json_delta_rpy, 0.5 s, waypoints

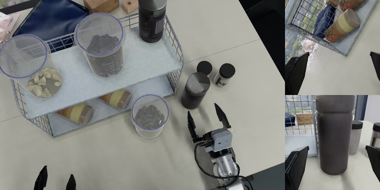R 291 -230 80, 100 -3 7, -3 -100 0, 75. L 246 187 117, 92 -32 -21, -35 -49 -80, 79. Camera 128 7 846, 32 -11 -94, -32 -95 0

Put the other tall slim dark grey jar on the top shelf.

{"right": {"position": {"x": 61.1, "y": 1.0, "z": 4.0}, "rotation": {"roll": 0.0, "pitch": 0.3, "yaw": 0.0}, "grip": 0.95}, "left": {"position": {"x": 0.0, "y": -0.1, "z": 0.2}, "rotation": {"roll": 0.0, "pitch": 0.1, "yaw": 0.0}, "grip": 1.00}}
